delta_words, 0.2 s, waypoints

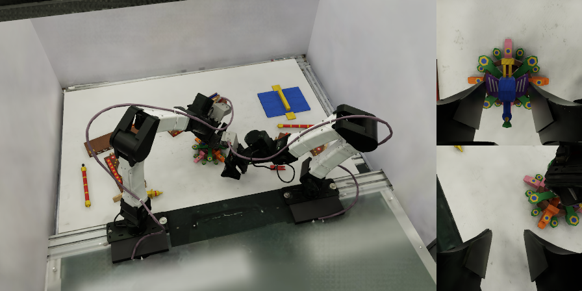R 23 1077 758, -84 50 20, 23 0 97, 50. L -29 1077 888, 42 79 45, 72 1 -69, 65. Camera 1148, 0 78 62, 100 0 0

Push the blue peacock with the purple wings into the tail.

R open 1 L down 4 near 1 tipaway 2 tipright 2 close 41
